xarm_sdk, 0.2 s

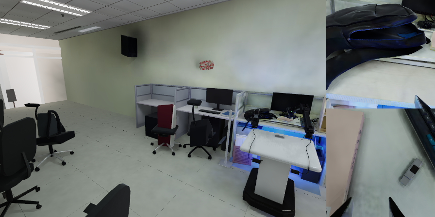R 534 -143 122, 70 -24 -68, -30 -95 3, 37. L 243 299 167, 98 -3 -19, 1 -98 20, 88. Camera -2638 73 901, 79 56 -24, 58 -82 0
right.set_servo_cartesian([533.9, -143.3, 122.0, 177.8, -47.4, -16.1])
right.set_gripper_position(360)
left.set_servo_cartesian([243.0, 298.6, 166.6, 134.5, -74.1, 44.9])
left.set_gripper_position(850)

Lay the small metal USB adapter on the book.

right.set_servo_cartesian([532.3, -156.6, 116.8, 177.6, -48.6, -26.9])
right.set_gripper_position(359)
left.set_servo_cartesian([243.0, 298.6, 166.6, 134.5, -74.2, 44.9])
